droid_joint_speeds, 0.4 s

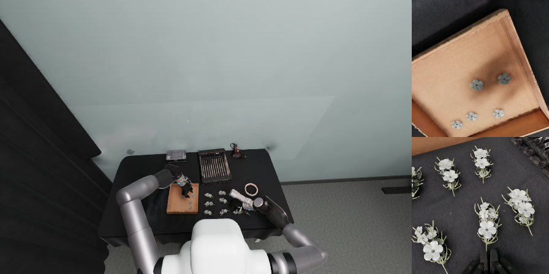R joints 17 52 -45 -96 28 18 31, 402 -135 16, 35 66 -67, 89 -47 0, 4. L joints -102 25 136 -72 138 5 57, 449 134 87, -12 -23 -97, 88 -47 0, 35. Camera -63 29 1277, 65 -1 -76, -3 -100 -1

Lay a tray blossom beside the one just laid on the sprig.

[0.00, 0.00, 0.00, 0.00, 0.00, 0.00, 0.00, 1.00, 0.01, 0.08, 0.04, 0.05, 0.04, 0.11, 0.02, 0.50]
